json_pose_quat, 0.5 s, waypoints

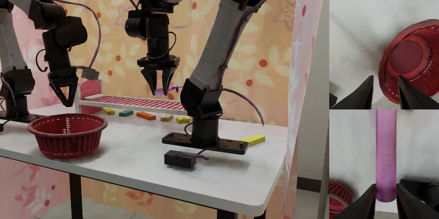R 74 -157 147, 10 0 -99, 14 -99 2, 27. L -28 76 113, -2 -23 -97, -62 -76 19, 33. Camera -689 -517 269, 89 40 -20, 41 -91 1
{"right": {"position": [0.074, -0.157, 0.147], "rotation": [0.005, 0.996, 0.072, 0.052], "gripper": 0.027}, "left": {"position": [-0.028, 0.076, 0.113], "rotation": [0.113, 0.937, -0.330, 0.027], "gripper": 0.033}}

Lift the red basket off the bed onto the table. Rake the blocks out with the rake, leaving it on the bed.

{"right": {"position": [0.020, 0.001, 0.137], "rotation": [0.007, 0.990, 0.140, 0.025], "gripper": 0.000}, "left": {"position": [0.110, 0.190, 0.140], "rotation": [0.071, 0.902, -0.422, 0.055], "gripper": 0.042}}
